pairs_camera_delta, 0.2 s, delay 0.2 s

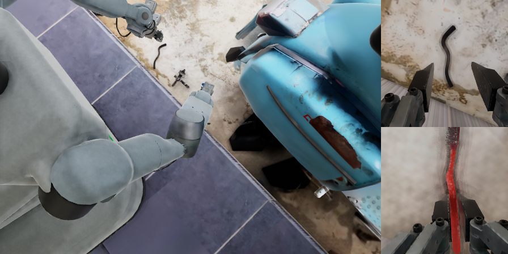R 51 -102 1444, 4 -3 100, 89 46 -3, 11. L -158 -399 1368, 8 -1 100, 94 34 -7, 43. Camera 1415, 0 -20 -98

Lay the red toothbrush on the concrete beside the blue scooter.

R: position x=+2 y=+4 z=+2 rotation rx=-0.4 ry=+0.2 rz=-0.1 grip=-11 | L: position x=+0 y=+0 z=+0 rotation rx=-0.1 ry=+0.0 rz=+0.0 grip=+1
